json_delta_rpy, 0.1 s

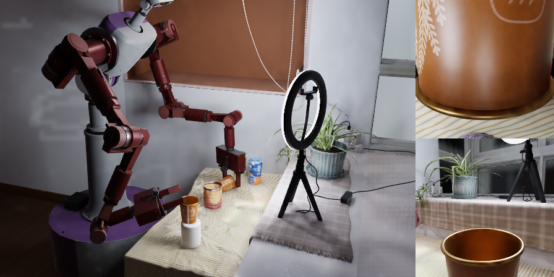R 403 -346 213, 82 48 30, 50 -86 0, 92. L 444 177 39, 6 1 -100, -83 56 -4, 88. Camera 1000 -1676 957, -32 88 -34, 94 34 0

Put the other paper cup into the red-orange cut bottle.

{"left": {"position": {"x": -0.5, "y": -0.9, "z": -2.4}, "rotation": {"roll": -0.1, "pitch": 0.1, "yaw": 0.0}, "grip": 0.90}}
